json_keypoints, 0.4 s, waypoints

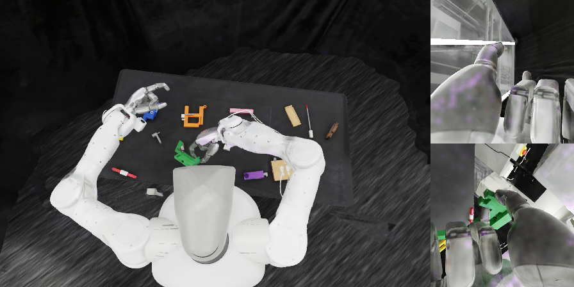R 322 58 148, -68 30 -67, -57 -79 22, 21, tips -43 -81 197, -42 -110 198, -24 -78 98, -3 -82 92, 18 -87 80. L 512 180 355, -8 -99 8, 99 -9 -13, 55, tips -50 62 200, -51 129 200, -25 75 101, -5 78 96, 15 80 86. Camera 42 -27 1288, 30 1 -96, 2 -100 -1
{"right": {"points": [403.2, 22.2, 228.9, 334.0, 74.8, 143.7, 310.4, 42.0, 152.6], "thumb": [-42.9, -80.6, 196.8], "index": [-42.0, -109.8, 197.6], "middle": [-23.6, -78.0, 98.2], "ring": [-2.7, -81.7, 91.8], "little": [17.5, -86.7, 80.2]}, "left": {"points": [521.0, 298.8, 344.6, 549.1, 176.4, 349.7, 474.9, 182.8, 359.7], "thumb": [-50.3, 62.2, 199.7], "index": [-50.6, 128.8, 200.2], "middle": [-25.4, 74.9, 100.5], "ring": [-5.2, 77.6, 96.0], "little": [15.2, 80.5, 85.7]}}

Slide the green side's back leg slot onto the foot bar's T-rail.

{"right": {"points": [430.3, -25.5, 251.1, 337.2, 39.2, 210.6, 325.8, 24.9, 218.7], "thumb": [-42.9, -80.5, 196.9]}, "left": {"points": [497.0, 206.0, 331.7, 462.5, 86.6, 330.8, 407.4, 120.2, 339.2], "thumb": [-48.4, 66.5, 199.0], "index": [-48.5, 123.1, 199.6]}}
